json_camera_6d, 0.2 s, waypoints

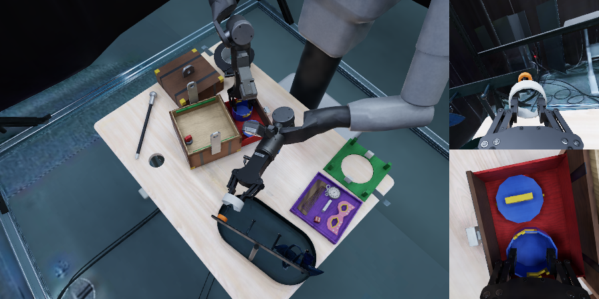R 58 -143 1001, 6 72 69, -98 19 -11, 41. L 27 118 743, -54 73 -42, -80 -28 53, 27. Camera 879, 0 -45 -90
{"right": {"position": [0.058, -0.143, 1.001], "rotation": [0.209, 0.671, -0.711, -0.976, 0.188, -0.109], "gripper": 0.041}, "left": {"position": [0.027, 0.118, 0.743], "rotation": [-0.274, -0.618, -0.737, -0.797, -0.282, 0.533], "gripper": 0.027}}

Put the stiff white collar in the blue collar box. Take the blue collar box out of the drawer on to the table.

{"right": {"position": [0.060, -0.148, 0.995], "rotation": [0.212, 0.669, -0.712, -0.975, 0.192, -0.110], "gripper": 0.053}, "left": {"position": [0.070, 0.107, 0.746], "rotation": [-0.407, -0.482, -0.776, -0.679, -0.408, 0.610], "gripper": 0.040}}
